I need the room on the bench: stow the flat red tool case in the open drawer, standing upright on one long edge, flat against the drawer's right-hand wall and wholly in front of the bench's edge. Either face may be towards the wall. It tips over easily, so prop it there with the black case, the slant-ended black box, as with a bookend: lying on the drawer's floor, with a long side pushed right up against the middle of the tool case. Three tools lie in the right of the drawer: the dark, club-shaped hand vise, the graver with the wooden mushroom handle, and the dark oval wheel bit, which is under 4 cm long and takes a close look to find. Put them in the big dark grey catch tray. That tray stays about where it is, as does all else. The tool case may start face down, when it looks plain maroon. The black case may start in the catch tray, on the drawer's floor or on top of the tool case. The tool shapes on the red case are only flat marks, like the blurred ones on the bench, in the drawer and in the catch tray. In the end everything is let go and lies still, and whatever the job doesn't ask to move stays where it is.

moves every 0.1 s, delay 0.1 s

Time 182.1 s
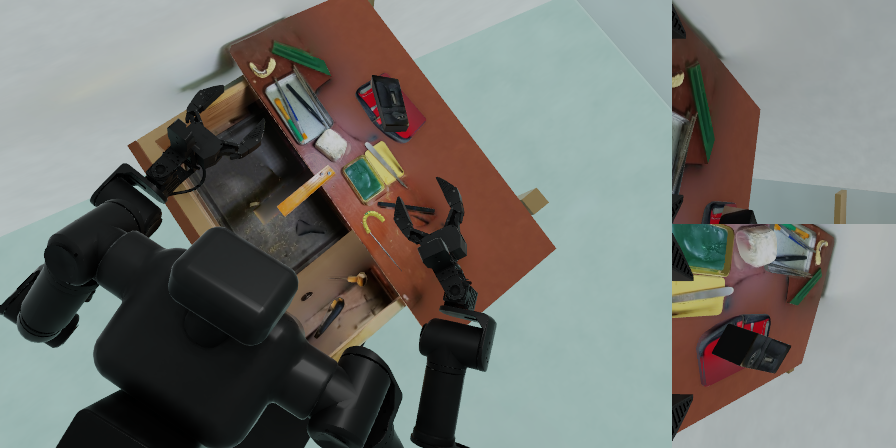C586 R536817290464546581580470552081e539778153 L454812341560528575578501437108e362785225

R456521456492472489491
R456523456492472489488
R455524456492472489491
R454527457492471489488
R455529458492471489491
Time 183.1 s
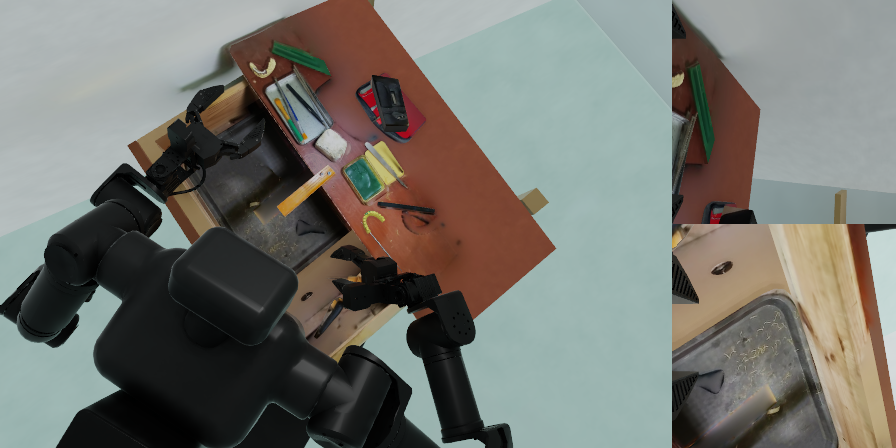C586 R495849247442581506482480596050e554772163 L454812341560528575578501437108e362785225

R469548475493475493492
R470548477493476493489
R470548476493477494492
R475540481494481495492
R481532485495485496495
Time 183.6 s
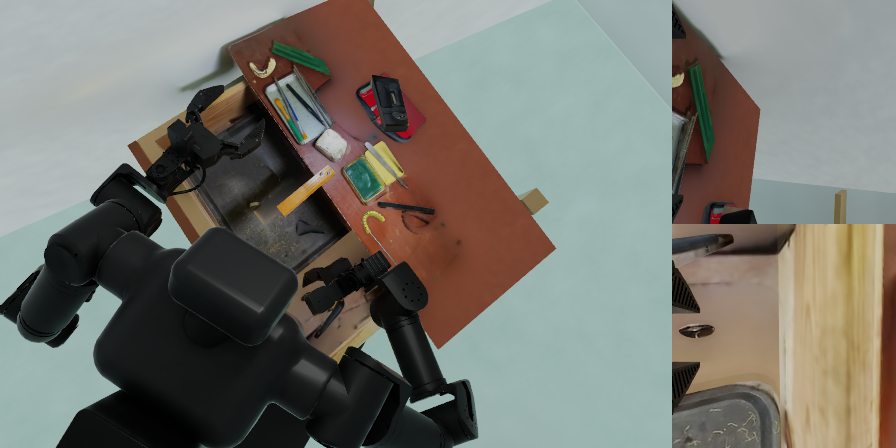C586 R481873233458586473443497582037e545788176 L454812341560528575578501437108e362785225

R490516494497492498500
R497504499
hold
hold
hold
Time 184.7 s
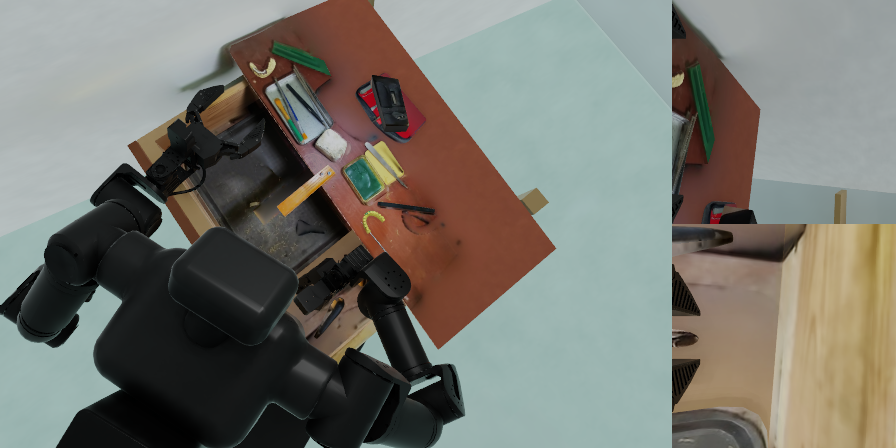C586 R479880232461586468437500578034e541792182 L454812341560528575578501437108e362785225

R500506501
R500507500e504499504
R500506500e504498504
R502507499
R502508500
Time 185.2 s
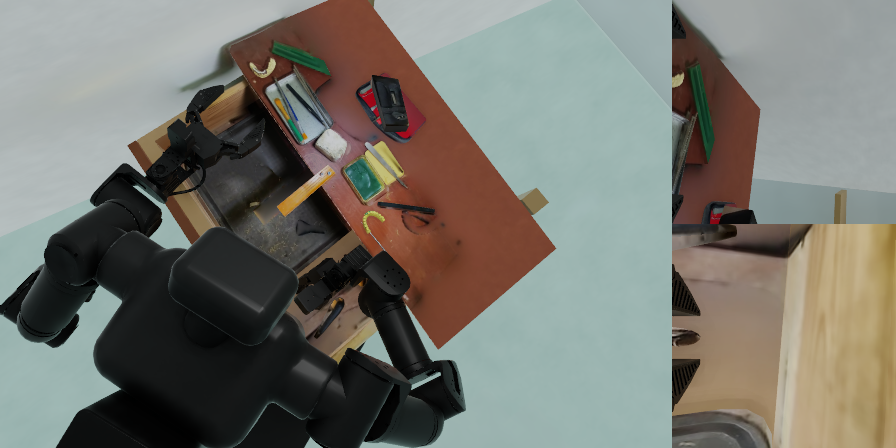C586 R479883232461586468437500578034e542792184 L454812341560528575578501437108e362785225

R501506500
R500500500
R500500500500500500500
hold
hold
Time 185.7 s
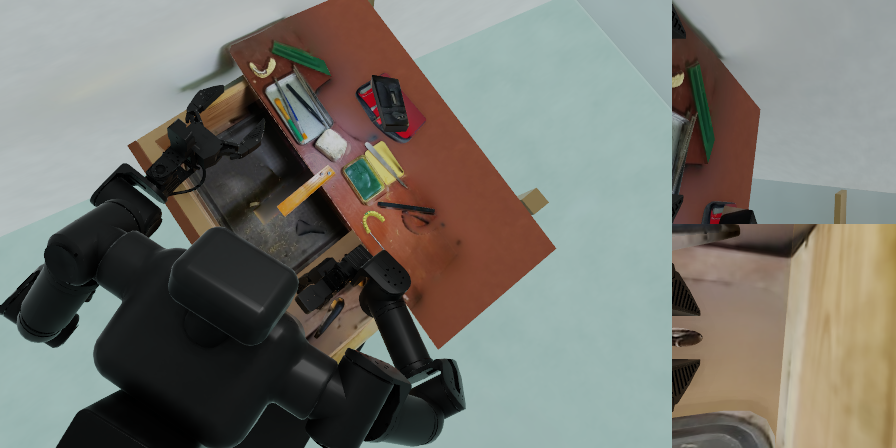C586 R479883232461586468436500577034e542792185 L454812341560528575578501437108e362785225

R500499500
R500498500
R500499500500500500465
R501500499500500500466
R501500499500500500476
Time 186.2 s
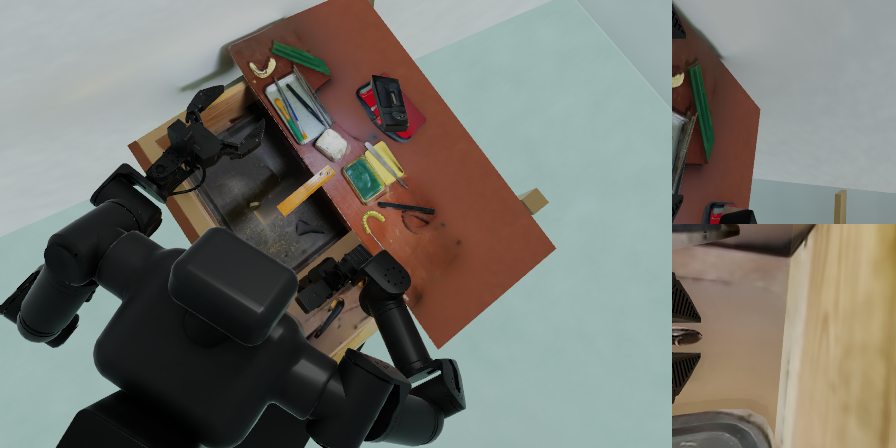C586 R479883232461586468436500577014e542792184 L454812341560528575578501437108e362785225

R501500499500500500487
R501500499500500500487
R500500499500500500487
R500490500
R500480500
R500475501
R500475500
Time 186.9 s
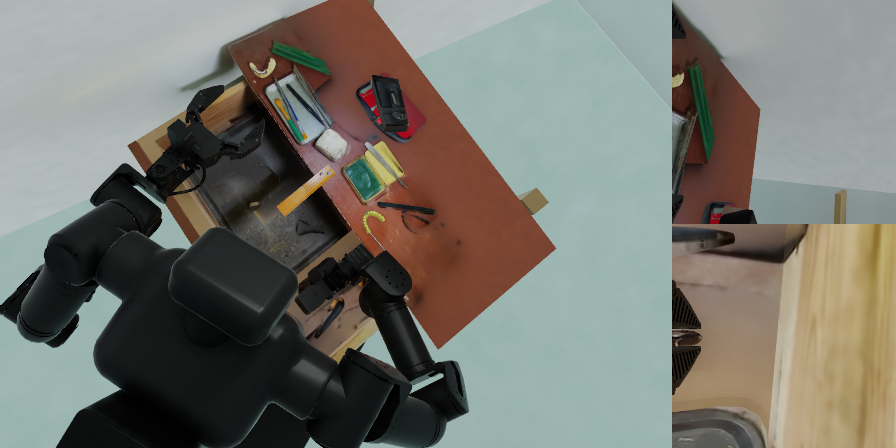C586 R479877232461586468436500577014e543791183 L454812341560528575578501437108e362785225

R500486500
R500496501
hold
hold
R493499510500503500490
R486499520500505500490
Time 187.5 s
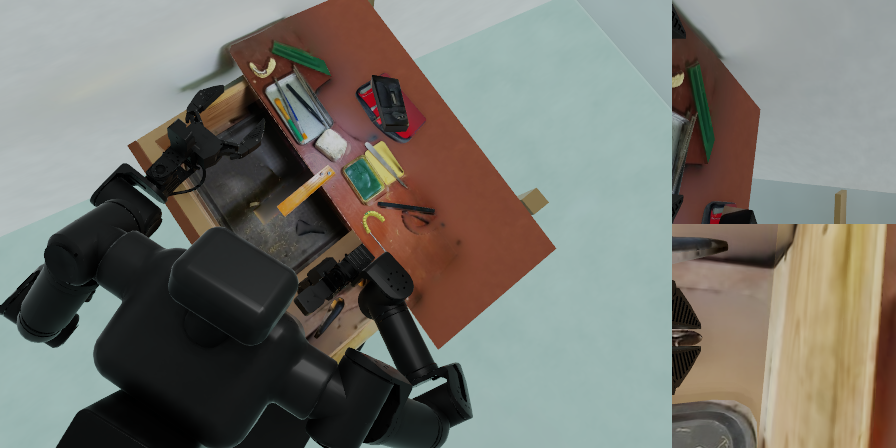C586 R479873233461586468437500578014e543791183 L454812341560528575578501437108e362785225

R475498534500507500490
R471498542500509500490
R466497545501510501490e482513529
R468499544501509501490e483511531
R477509532501506500490
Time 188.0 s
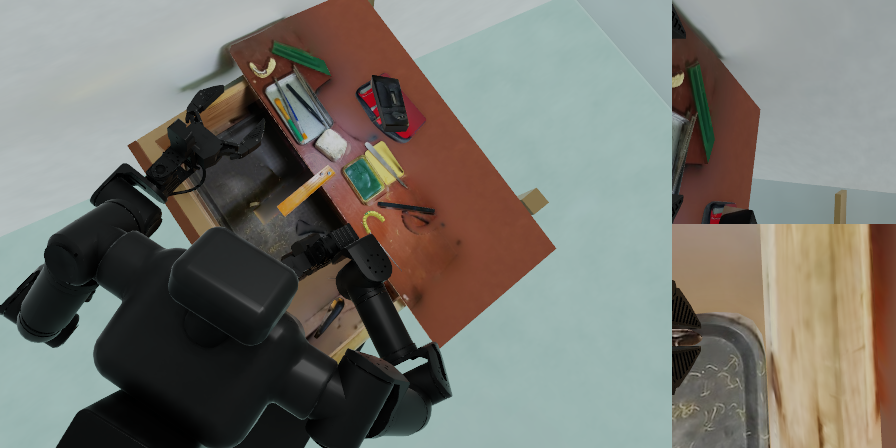C586 R465873252456586475451500587014e535797191 L454812341560528575578501437108e362785225

R485518521500504500490
R494523508
R497522504
R499513501500500500515
R499503501500500500515
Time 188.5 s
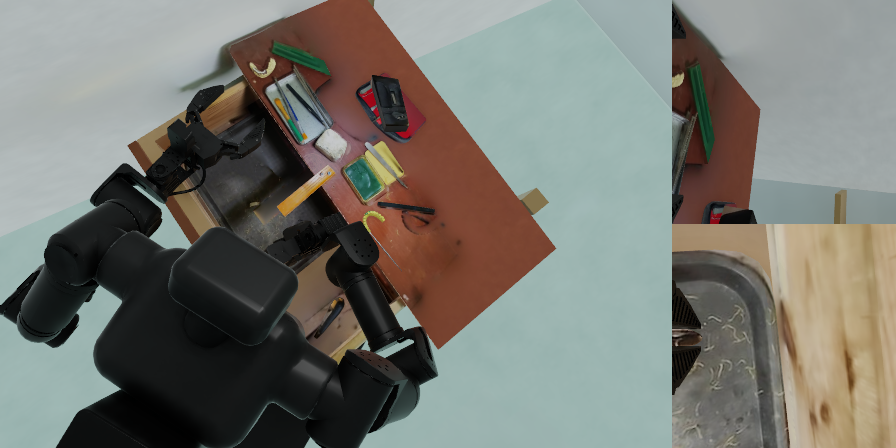C586 R461882257455586476454501589015e530799198 L454812341560528575578501437108e362785225

R499499502501499500512
R499499501501499500505
hold
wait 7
R500487501
R500475501
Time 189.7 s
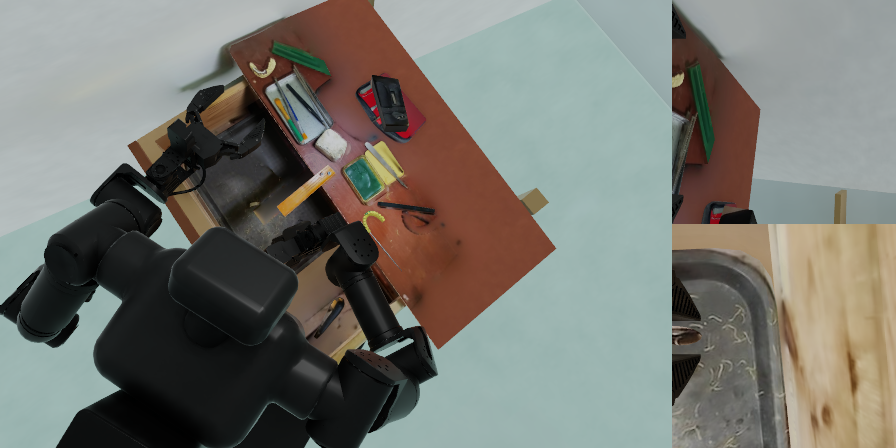C586 R461880257455586476453500588027e531799197 L454812341560528575578501437108e362785225

R512472489501496499506
R525476475502491498506
R537488465503487496511
R541497461503485495508e540478484
R544501458503484495512e540474486
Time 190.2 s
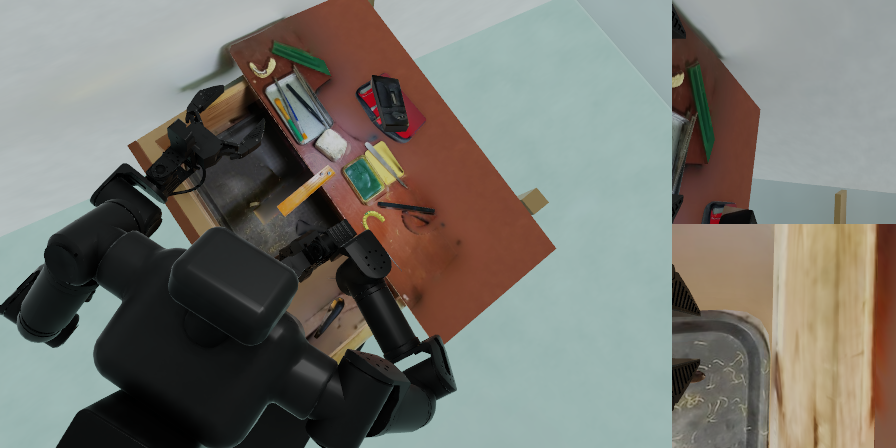C586 R473871245463589473439498579037e541793191 L454812341560528575578501437108e362785225

R545501459504483495509
R544501459503484494512
R541501460503484495509
R533500468502487496509
R527500475501491496506
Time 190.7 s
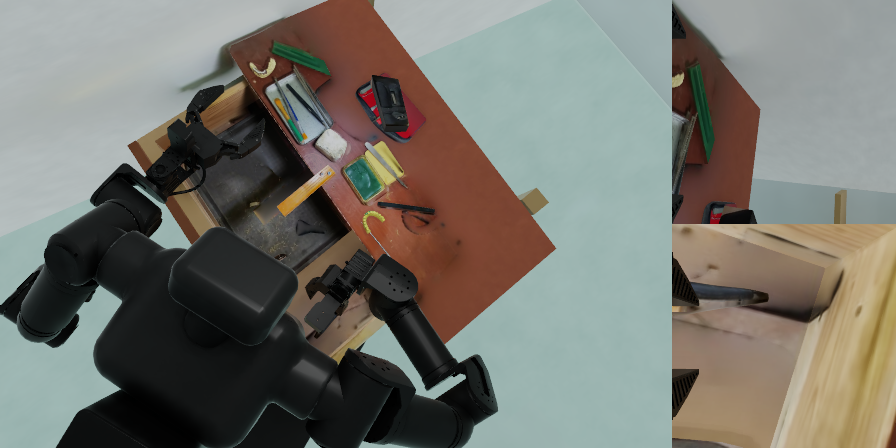C586 R494871225480594471418500557053e556782183 L454812341560528575578501437108e362785225

R514500487501496498500
R505501495
R500500498
R500500498
R500500498
R500501498
hold
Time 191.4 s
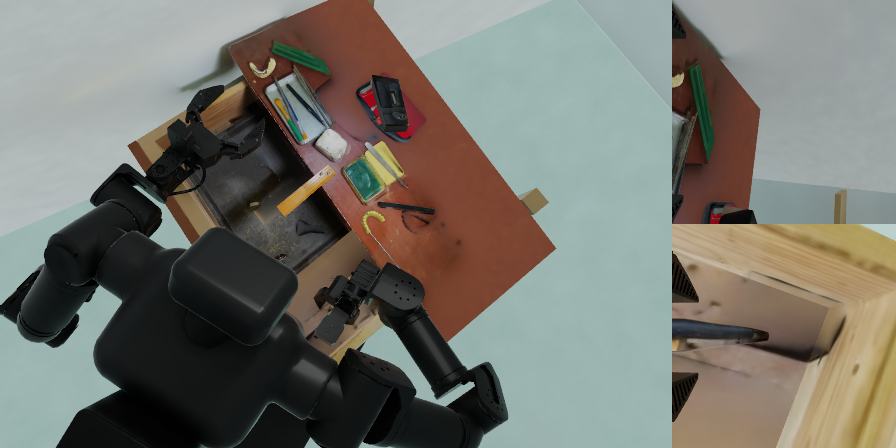C586 R496871223481594471416500555055e558779181 L454812341560528575578501437108e362785225

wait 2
R503514500
R504528500
R502531500
R500528501
R500515501500500501460
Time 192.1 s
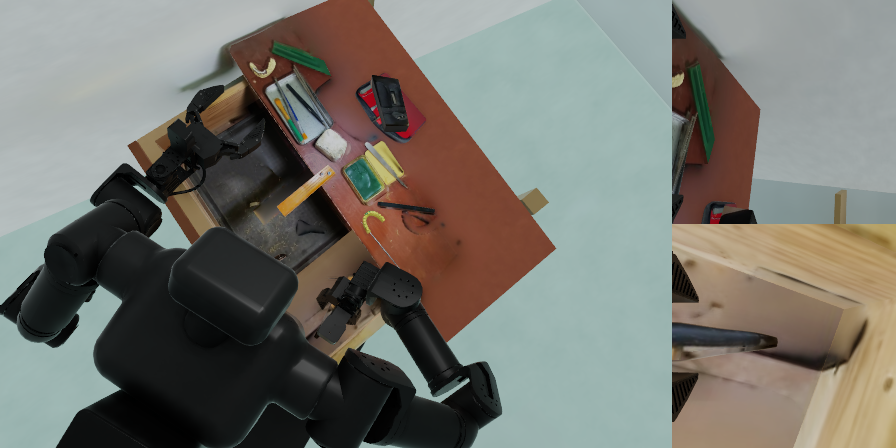C586 R498882223482594471417501555055e556781183 L454812341560528575578501437108e362785225

R499504501500499501460
R500500503500499500460
R499500503500500500468
R499500502501500500468
R499500502501500500468
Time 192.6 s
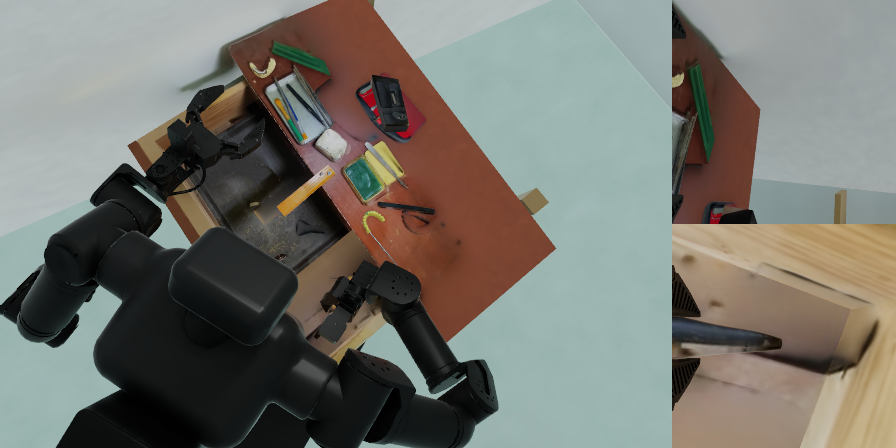C586 R498883223481594471416500554033e556782183 L454812341560528575578501437108e362785225

R500490502
R500479501
R500475501
R500476500
R500485499
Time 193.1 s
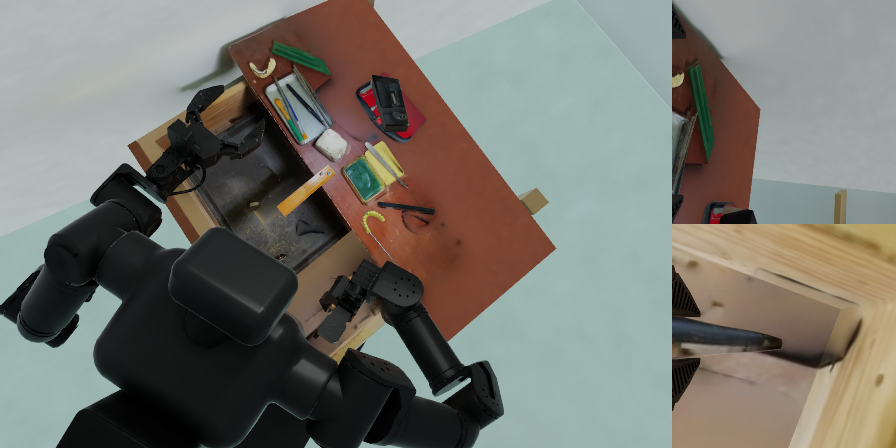C586 R497875223481594471416500555033e557780182 L454812341560528575578501437108e362785225

R501495500
hold
hold
R493495510502504502490
R486491521504508504490
R477487535508512506490
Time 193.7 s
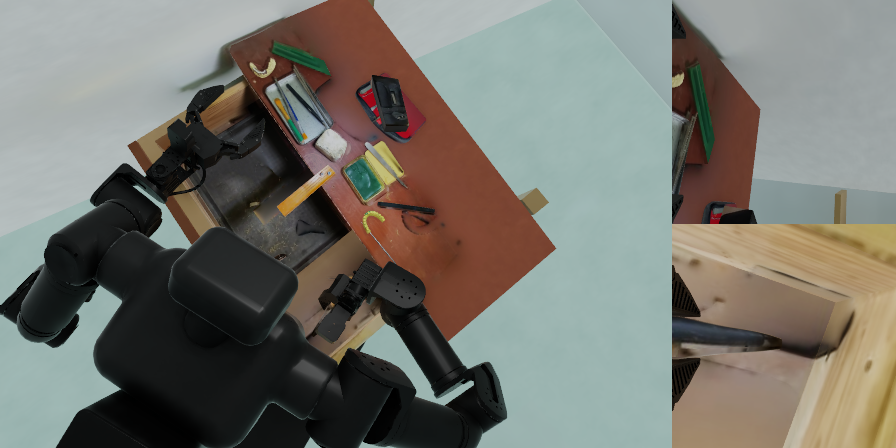C586 R494871229476594477421495561033e557780181 L454812341560528575578501437108e362785225

R470485543510515507490
R466488547510517508490
R464492549510517509490
R464496549511517508490
R465499549511518508490
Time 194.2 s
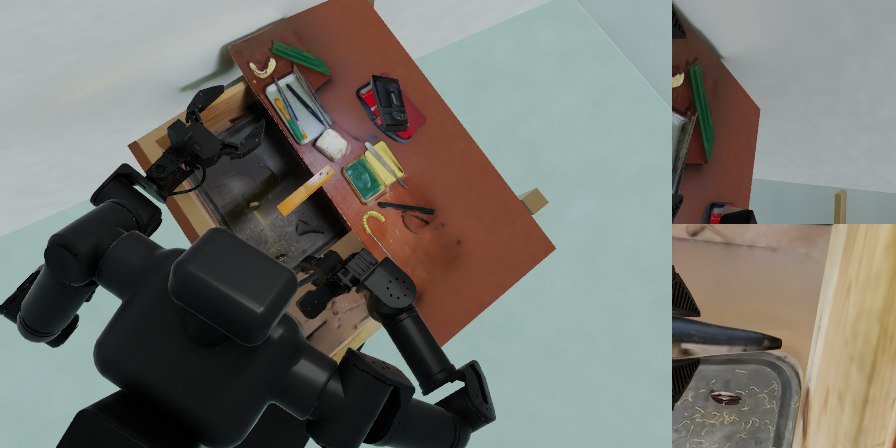C586 R479868252462592502443474578033e551785181 L454812341560528575578501437108e362785225

R465505546510517509490
R467511545509517509490
R476519531506512506490
R484525518504507504490
R493527507501503501490
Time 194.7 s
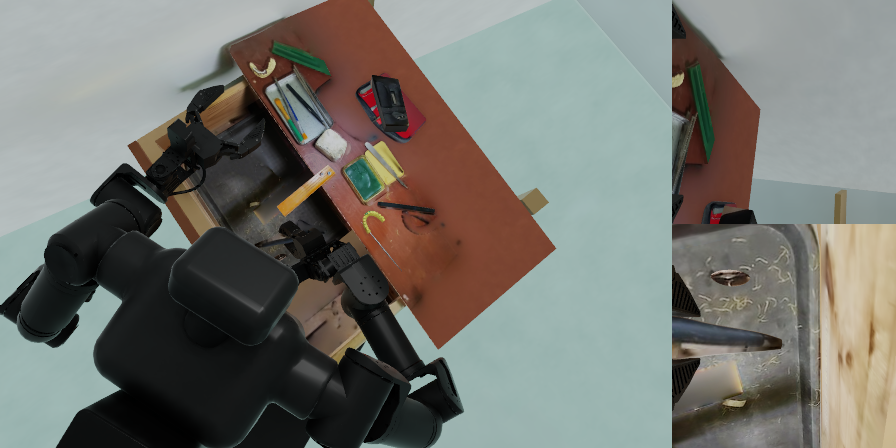C586 R466874272454585527467456584033e540793182 L454812341560528575578501437108e362785225

R496525499
R497513500500500500515
R499504501500500500515
R498499502501500501513
R499499501501500500506
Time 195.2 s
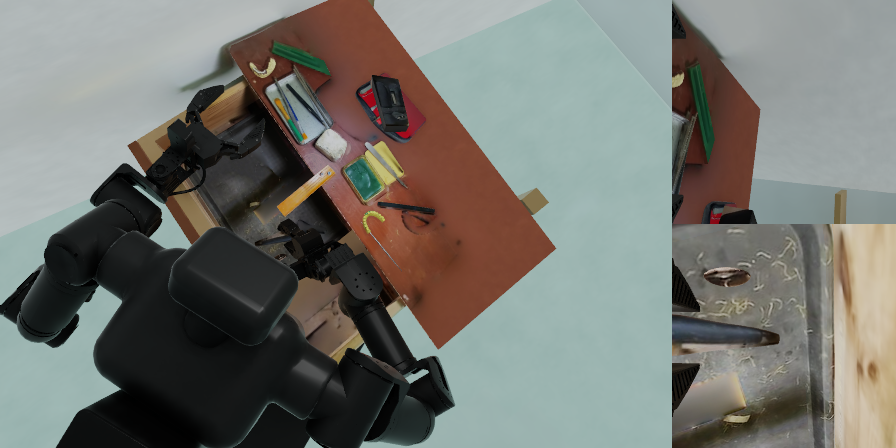C586 R465881272454585527468456584045e537795184 L454812341560528575578501437108e362785225

hold
hold
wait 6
R500486500
R500471500
R518471491498505497500
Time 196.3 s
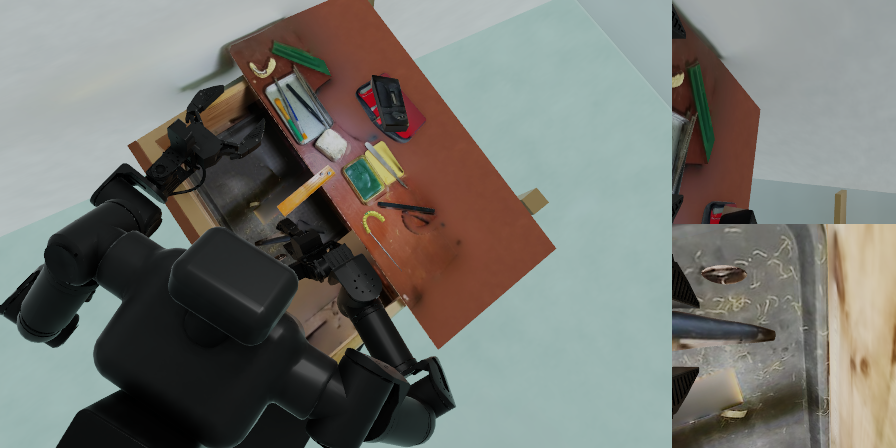C586 R465875271454585526468457584046e538793181 L454812341560528575578501437108e362785225

R538479481495511493500
R549491471494514490506
R552497468494515489506
R553501465492516488507
R553501466493516488505
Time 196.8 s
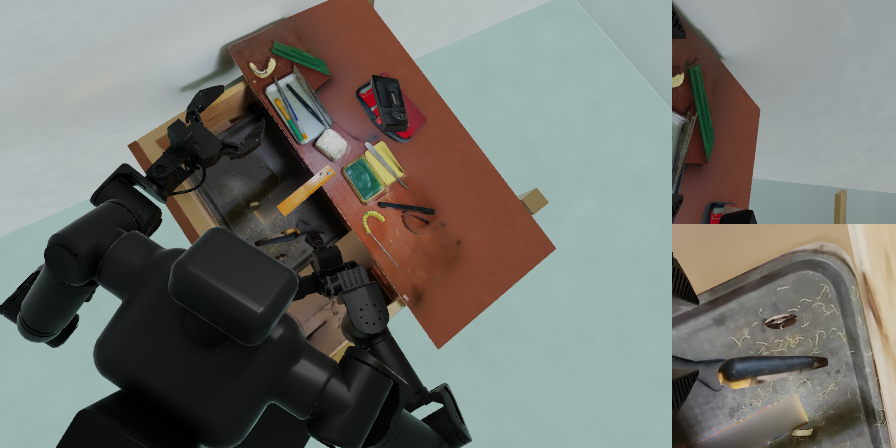C586 R489871259478594525484471594052e543785168 L454812341560528575578501437108e362785225

R551501467493515489506
R552502466492515489500
R542501474495512491500
R533501480496509493500
R518501489498505497500
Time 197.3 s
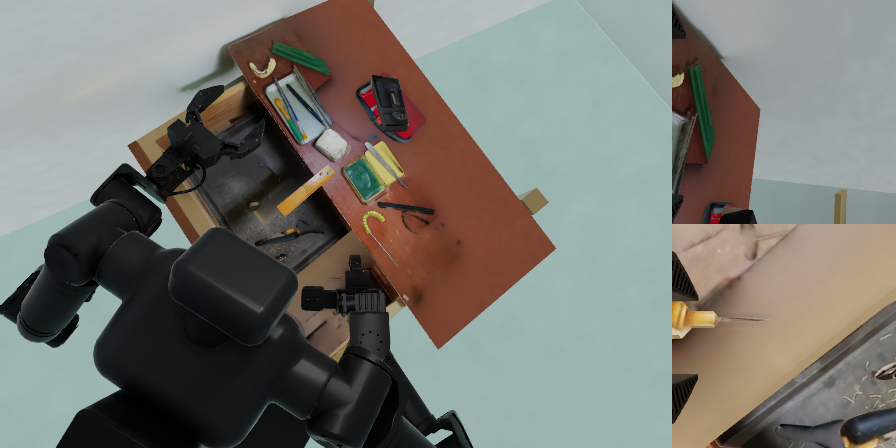C586 R512871244500598518503482598057e546778159 L454812341560528575578501437108e362785225

R506500498
hold
hold
hold
hold
hold
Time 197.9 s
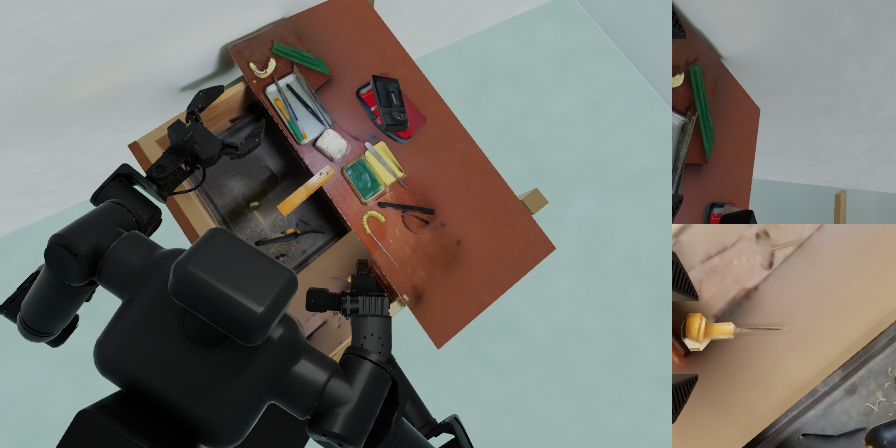C586 R514871244501598517504483598057e546777158 L454812341560528575578501437108e362785225

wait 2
R501513500
R502527500
R502532499
R500529499
R499516500499500500460
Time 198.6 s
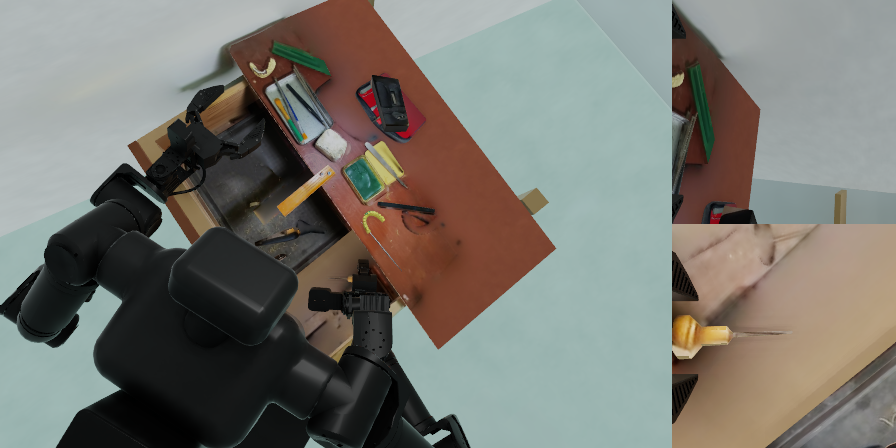C586 R515882244501598518504482598057e544779159 L454812341560528575578501437108e362785225

R499505500499500500460
R499501501500500500460
R499501500500500500466
R499501500500500500466
R499501500500500500466
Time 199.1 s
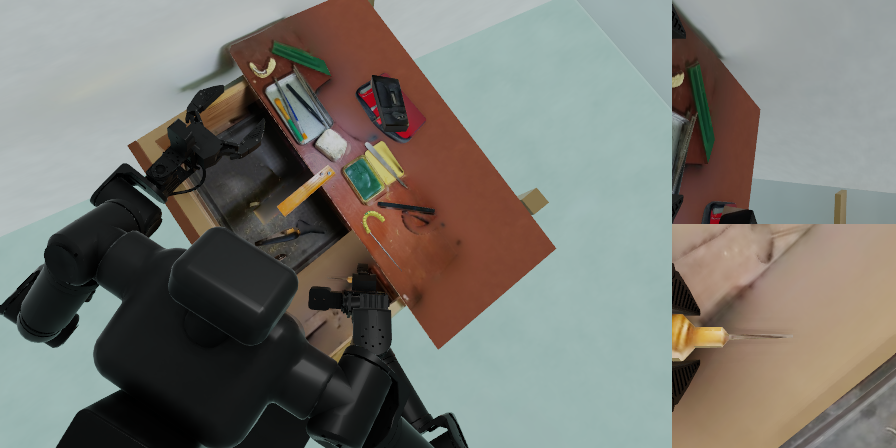C586 R515883244501599517504483598035e544780160 L454812341560528575578501437108e362785225

R499491499
R499480499
R500475500
R502475501
R502485500
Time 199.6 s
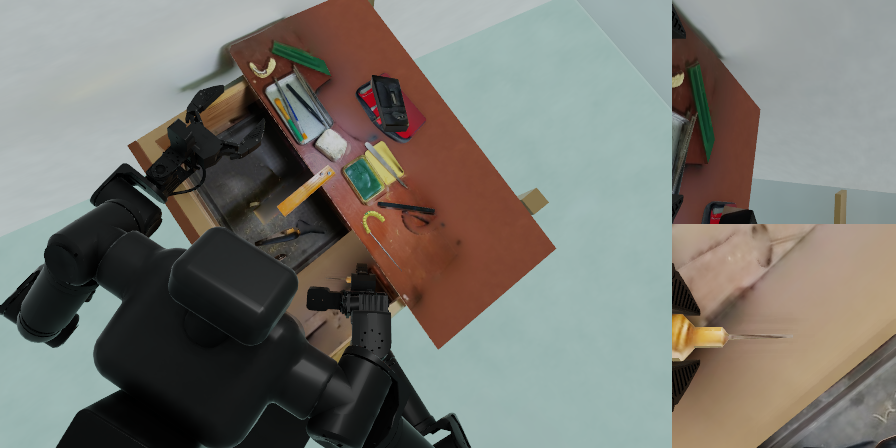C586 R514875244500599517504483599035e545779159 L454812341560528575578501437108e362785225

R501495500
hold
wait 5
R490495506503500502490
R479491512506500503490
R465487522509501506490
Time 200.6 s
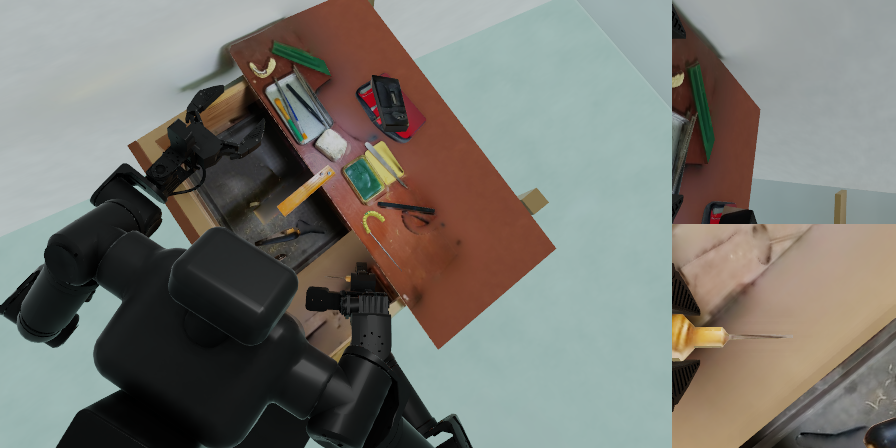C586 R511872246500598521504479598035e544779158 L454812341560528575578501437108e362785225

R454485528511502508490
R455488537513502509490
R457492541514502510490
R466497547514502509490
R470500551513502509490
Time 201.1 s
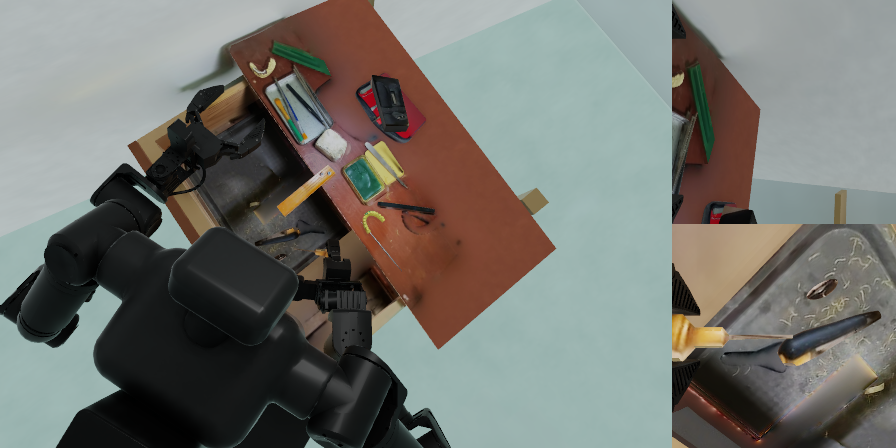C586 R491867265486589544513458590035e535786161 L454812341560528575578501437108e362785225

R480506554512502508490
R486510555512502507490
R494518541509501504490
R497524527505501503490
R500526512
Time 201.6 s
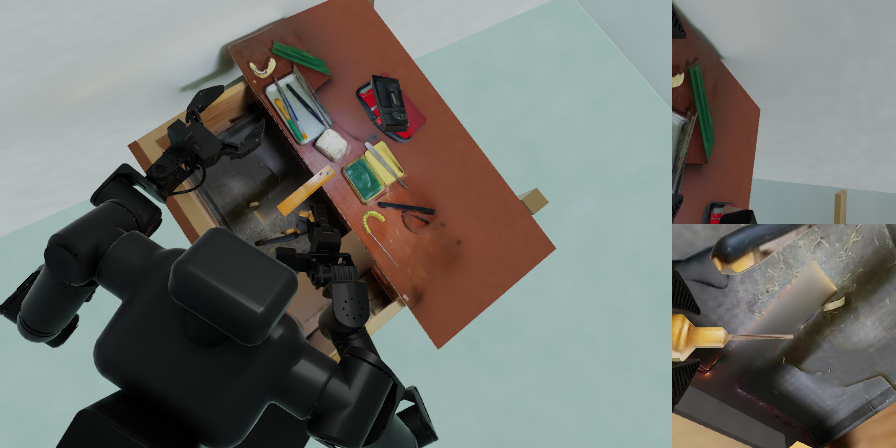C586 R484874287478578558520445581035e528794170 L454812341560528575578501437108e362785225

R500524505
R500514501500500500515
R498504501500500500515
R497498502501499500513
R497498502501499500506
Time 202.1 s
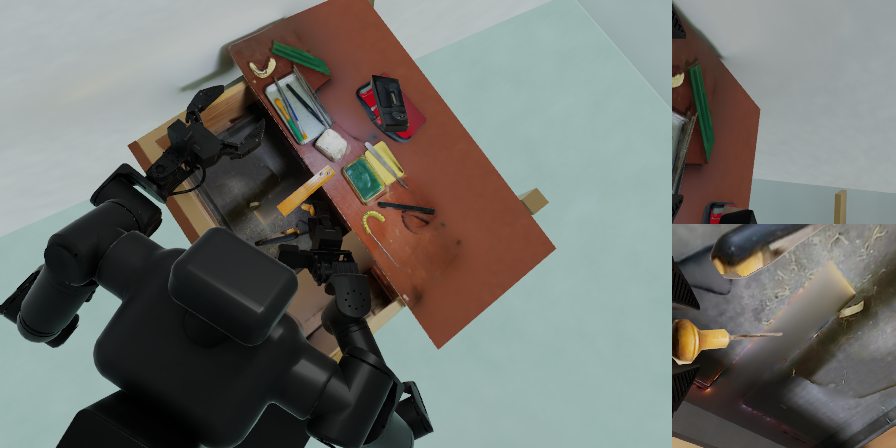C586 R484880287478578559521445581047e526796173 L454812341560528575578501437108e362785225

R498499502
R499499502
hold
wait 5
R499485499
R499469499
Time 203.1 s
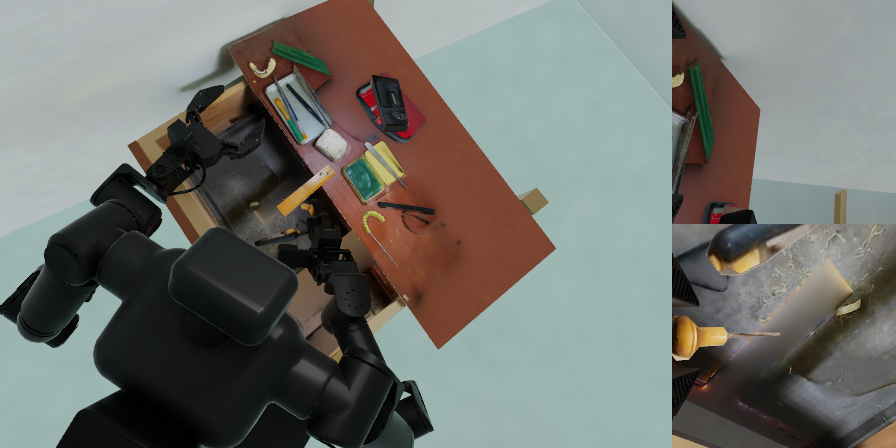C586 R484878288478578559520445581049e529794172 L454812341560528575578501437108e362785225

R505455488501494496500
R513449476501488492500
R520449466501484489506
R522449464501481488506
R523449476501477486509
